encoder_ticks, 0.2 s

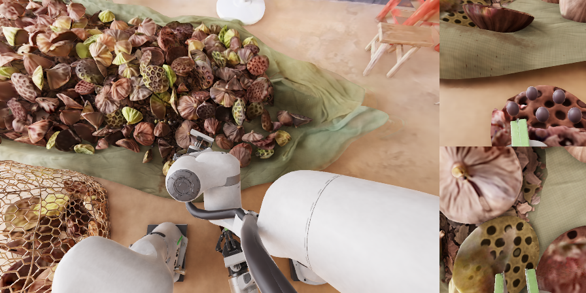R joints 70 13 -12 -132 -39 159 113, 330 190 143, 39 12 -91, -27 -93 -24, 20. L joints -23 -76 -121 -149 -33 117 -110, 64 52 48, 88 28 -38, 31 -95 0, 0. Camera 172 76 779, 32 0 -95, 0 -100 0
2842,2194,1912,550,1608,3853,3330,20,1789,1185,667,356,1675,3374,794,0

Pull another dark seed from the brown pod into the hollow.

2825,2149,1942,491,1680,3852,3252,20,1801,1184,653,362,1661,3385,793,0
